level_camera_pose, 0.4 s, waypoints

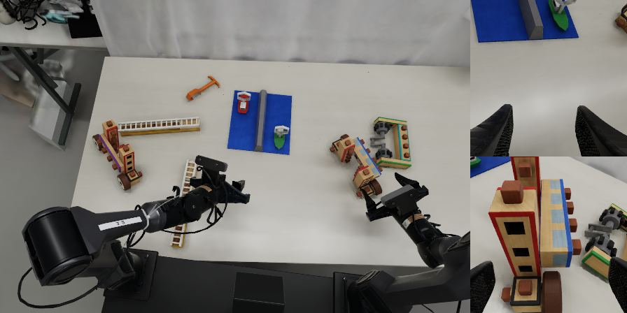R 422 853 282, -21 48 85, 88 -28 38, 93. L 7 826 282, 47 70 53, 87 -30 -39, 51. Camera 950, 2 92 39, 100 -2 0
R606713320479548585588472538093 L502707320547570553587470461051

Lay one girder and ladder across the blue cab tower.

R604713320477548585588472539094 L486708318531568566594485470052
